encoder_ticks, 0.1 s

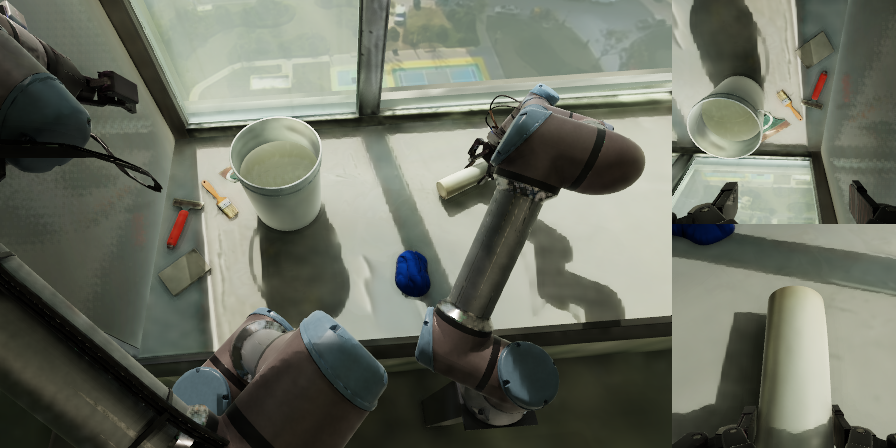R joints 60 -39 75 -99 -73 32, 647 -438 39, -22 46 -86, 91 42 -1, 61. L joints -44 -63 -82 -104 70 41, 380 371 676, 48 0 -88, -2 100 -1, 88. Camera -93 43 1121, 48 -2 -88, -7 -100 -2
2730,1604,2897,921,1221,2407,61,1545,1329,1111,868,2847,2518,88

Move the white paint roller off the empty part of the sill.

2730,1597,2896,922,1219,2407,35,1545,1329,1111,868,2847,2518,88
